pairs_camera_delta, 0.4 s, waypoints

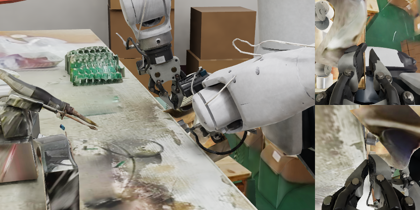R 39 3 1053, 27 92 28, 94 -31 12, 0. L 146 54 1032, 10 24 97, 89 -45 2, 3. Camera 357, 0 -95 -30

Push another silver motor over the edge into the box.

R: position x=-1 y=-8 z=-2 rotation rx=+0.1 ry=+0.1 rz=+0.2 | L: position x=+0 y=+0 z=+0 rotation rx=+0.0 ry=+0.0 rz=+0.1 grip=-3
